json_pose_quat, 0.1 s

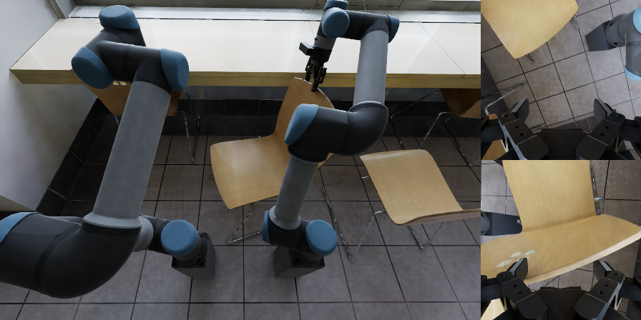R 596 -268 87, -26 10 -96, 96 9 -25, 85. L 340 316 168, 0 0 -100, -94 34 0, 84. Camera -192 48 684, 55 -1 -83, 0 -100 1
{"right": {"position": [0.596, -0.268, 0.087], "rotation": [0.131, -0.672, -0.727, 0.053], "gripper": 0.085}, "left": {"position": [0.340, 0.316, 0.168], "rotation": [0.001, 0.577, -0.817, 0.000], "gripper": 0.084}}

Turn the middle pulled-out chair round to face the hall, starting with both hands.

{"right": {"position": [0.605, -0.259, 0.091], "rotation": [0.126, -0.652, -0.745, 0.054]}, "left": {"rotation": [0.000, 0.576, -0.817, 0.000], "gripper": 0.085}}
